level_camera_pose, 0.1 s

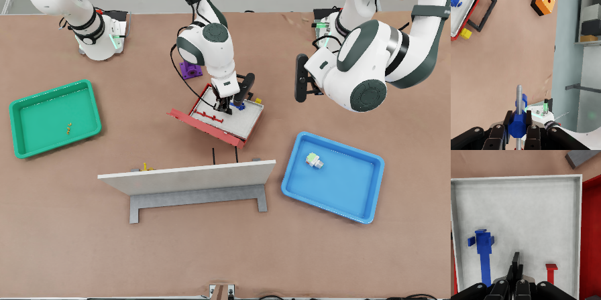R -10 965 504, 8 99 -15, -45 -10 -89, 7. L 259 747 533, -4 70 71, -5 -71 70, 21. Camera 1043, -1 94 33, 100 1 0
R497741376508599485455490411007 L565687383496570571495429570021

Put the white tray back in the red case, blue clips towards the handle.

R499742377508598484455490411000 L565687383496570571495429570000
